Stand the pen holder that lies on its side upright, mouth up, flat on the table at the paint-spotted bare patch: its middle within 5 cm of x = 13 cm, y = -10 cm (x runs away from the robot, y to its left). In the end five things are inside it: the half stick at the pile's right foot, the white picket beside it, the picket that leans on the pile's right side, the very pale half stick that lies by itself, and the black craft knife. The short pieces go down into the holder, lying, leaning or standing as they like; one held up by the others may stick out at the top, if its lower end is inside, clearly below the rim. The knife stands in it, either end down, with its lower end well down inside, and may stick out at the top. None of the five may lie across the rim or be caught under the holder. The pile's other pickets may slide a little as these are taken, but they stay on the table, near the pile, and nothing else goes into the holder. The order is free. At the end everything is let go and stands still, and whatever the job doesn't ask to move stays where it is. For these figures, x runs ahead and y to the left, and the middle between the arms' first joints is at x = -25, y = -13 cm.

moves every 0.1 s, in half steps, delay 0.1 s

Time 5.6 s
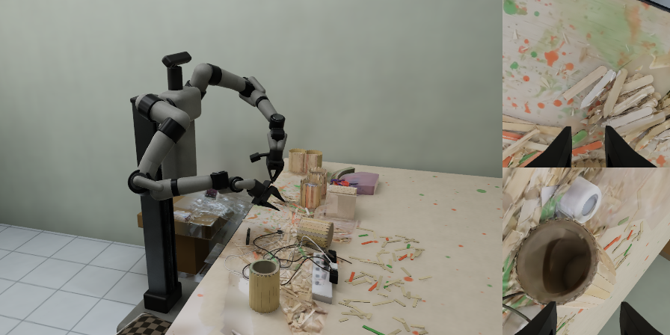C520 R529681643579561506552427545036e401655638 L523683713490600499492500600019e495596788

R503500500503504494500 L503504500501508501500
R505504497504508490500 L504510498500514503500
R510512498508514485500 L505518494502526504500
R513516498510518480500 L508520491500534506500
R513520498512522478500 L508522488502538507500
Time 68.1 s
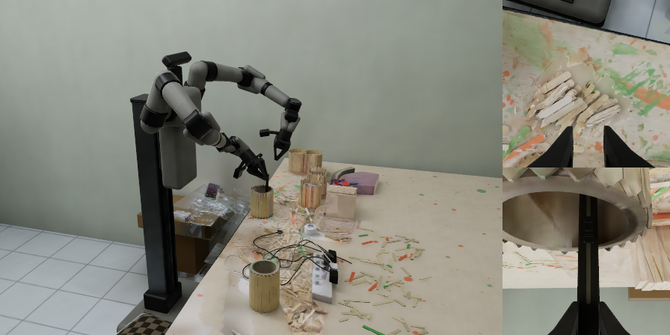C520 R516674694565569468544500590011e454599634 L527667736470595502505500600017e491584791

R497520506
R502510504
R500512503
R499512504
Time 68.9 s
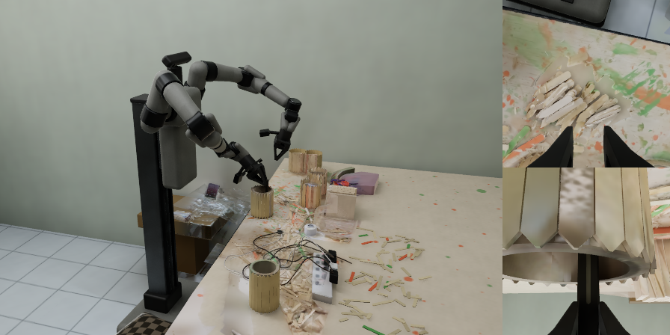C520 R515680694565569468544500590012e456601636 L527667736470595502505500600017e491584791

R503502503501500499515
hold
hold
hold
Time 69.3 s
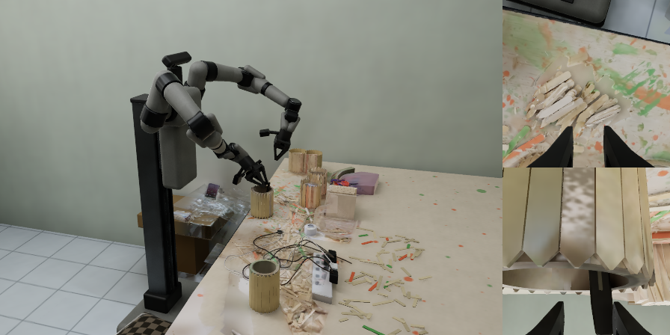C520 R515681694565569468544500590027e456601637 L527667736470595502505500600017e491584791

R489482506
R478462513
R472444513505500507500
R470442500505502515500
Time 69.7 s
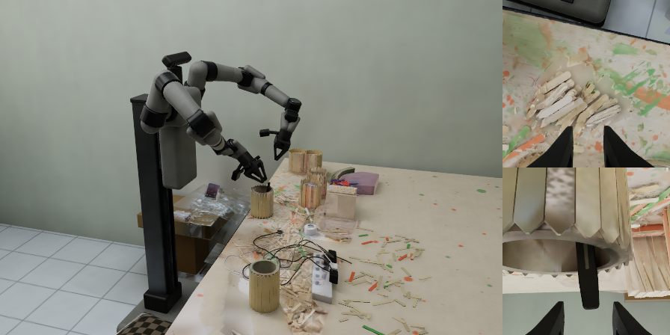C520 R513676697565570471543498590027e456598636 L527667736470595502505500600017e491584791

R484456488509502526500
R493472483512502532500
R497480479516502533500
R495482479515502535500e472470478
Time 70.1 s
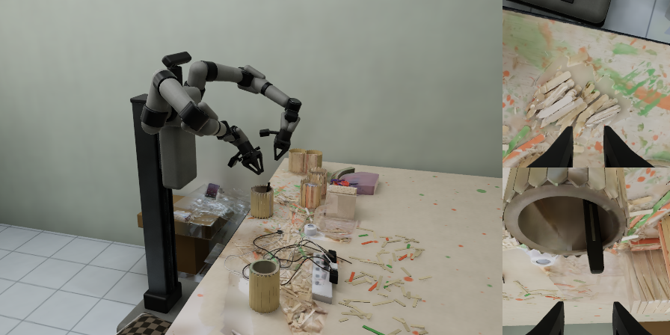C520 R510668696550584477544499590027e451591631 L527667736470595502505500600017e491584791

R494480486516500533500e478474483
R496480486516500533500
R500486482511502526500
R499492486510500519500
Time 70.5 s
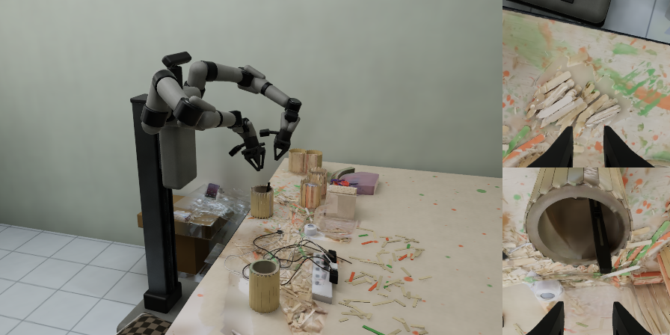C520 R510663695529595487544499590027e447587628 L527667736470595502505500600017e491584791

R494498495505500512500
R495502493
R496502496
R497502497
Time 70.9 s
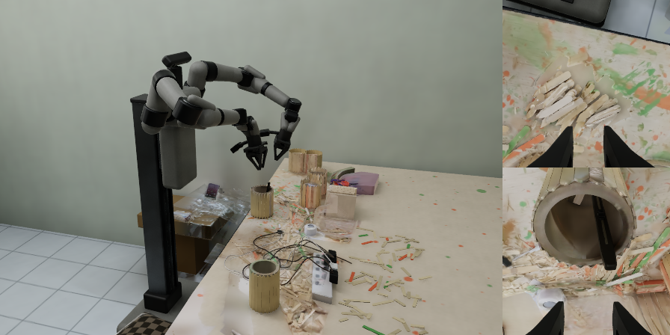C520 R510662694523597490544499590027e447586628 L527667736470595502505500600017e491584791

R497502497
R497502497
R497502497
R497502497
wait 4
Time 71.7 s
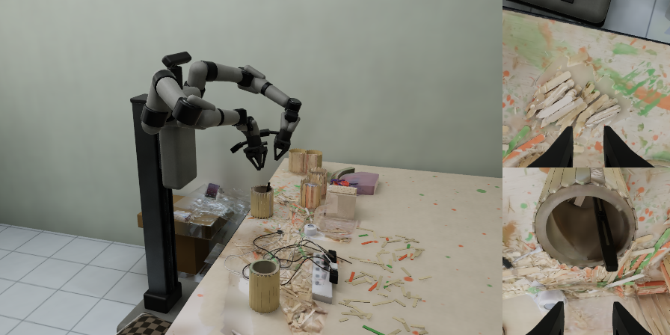C520 R509662693522597490544499590027e446586628 L527667736470595502505500600017e491584791

hold
hold
hold
hold
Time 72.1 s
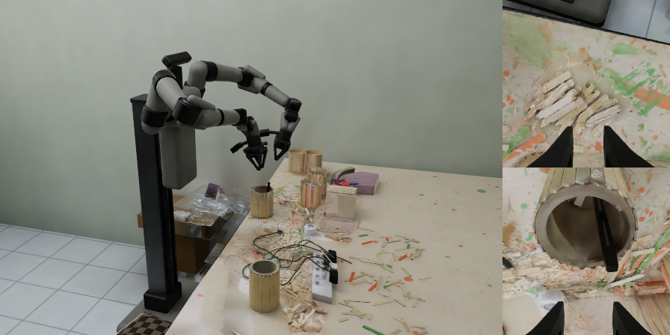C520 R509662693522597490544499590027e446586627 L527667736470595502505500600017e491584791

hold
hold
hold
hold
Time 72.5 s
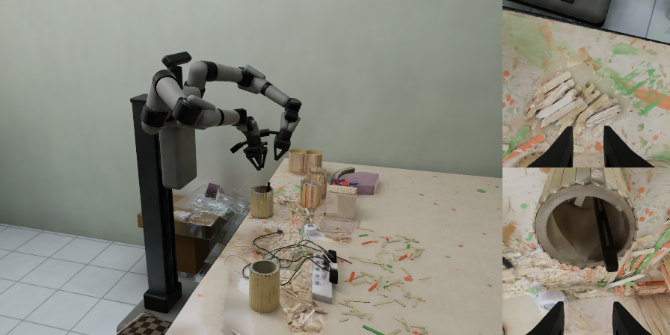C520 R509662693522597490544499590027e446586627 L527667736470595502505500600017e491584791

done
